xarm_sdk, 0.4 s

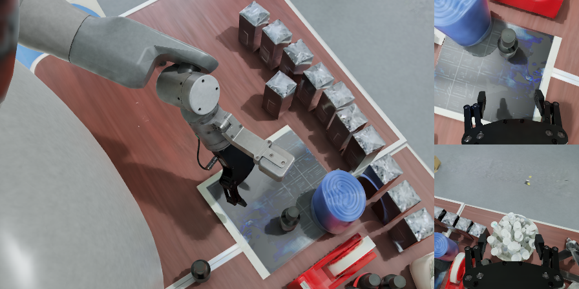R 467 -327 315, 79 23 -57, 27 -96 -2, 69. L 329 22 89, 20 -48 -86, -93 -37 -1, 69. Camera 125 -184 974, 20 32 -93, 85 -53 0
right.set_servo_cartesian([466.9, -327.5, 314.6, -178.2, -55.3, 14.3])
right.set_gripper_position(850)
left.set_servo_cartesian([329.3, 22.1, 88.9, -179.2, -31.2, -68.7])
left.set_gripper_position(840)

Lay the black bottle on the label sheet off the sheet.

left.set_servo_cartesian([323.7, 6.9, 77.2, -179.7, -46.0, -64.6])
left.set_gripper_position(850)
